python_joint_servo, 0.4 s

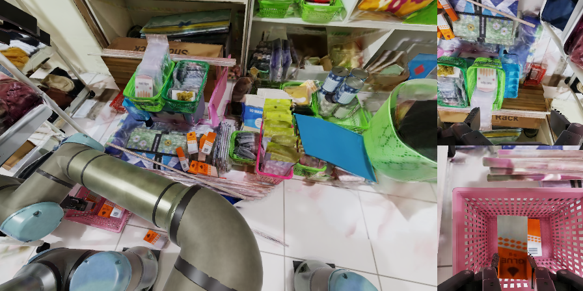R joints 160 -43 52 -101 -98 -100, 187 484 131, 14 -3 -99, -16 -99 1, 35. L joints 91 -110 87 -101 -91 1, 440 441 551, 55 0 -84, -1 100 0, 87. Camera 77 0 750, 51 6 -86, 7 -100 -3
right.servo_j([2.787, -0.745, 0.900, -1.756, -1.710, -1.752])
right.gripper.move(0.035)
left.servo_j([1.588, -1.928, 1.523, -1.754, -1.590, 0.022])
left.gripper.move(0.087)

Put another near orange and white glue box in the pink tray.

right.servo_j([2.788, -0.740, 0.926, -1.786, -1.710, -1.757])
